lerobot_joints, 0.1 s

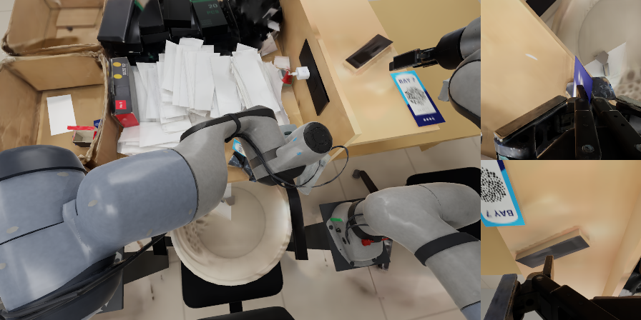R joints -2 -63 -8 -158 -5 125 -6, 349 -507 395, 48 -1 -87, -1 100 -2, 88. L joints -89 33 16 -98 0 128 -123, 209 -183 95, 13 6 -99, -74 67 -6, 2. Camera -12 0 852, 33 -9 -94, -15 -99 5
{"right_j1.pos": -2.2, "right_j2.pos": -63.5, "right_j3.pos": -7.6, "right_j4.pos": -158.5, "right_j5.pos": -4.9, "right_j6.pos": 124.9, "right_j7.pos": -6.2, "right_grip.pos": 100, "left_j1.pos": -88.5, "left_j2.pos": 33.4, "left_j3.pos": 16.2, "left_j4.pos": -97.7, "left_j5.pos": 0.3, "left_j6.pos": 128.3, "left_j7.pos": -122.8, "left_grip.pos": 3}

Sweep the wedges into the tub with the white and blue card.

{"right_j1.pos": -2.2, "right_j2.pos": -63.5, "right_j3.pos": -7.6, "right_j4.pos": -158.5, "right_j5.pos": -4.9, "right_j6.pos": 124.9, "right_j7.pos": -6.2, "right_grip.pos": 100, "left_j1.pos": -88.2, "left_j2.pos": 32.5, "left_j3.pos": 17.2, "left_j4.pos": -99.2, "left_j5.pos": -3.8, "left_j6.pos": 124.9, "left_j7.pos": -130.5, "left_grip.pos": 0}
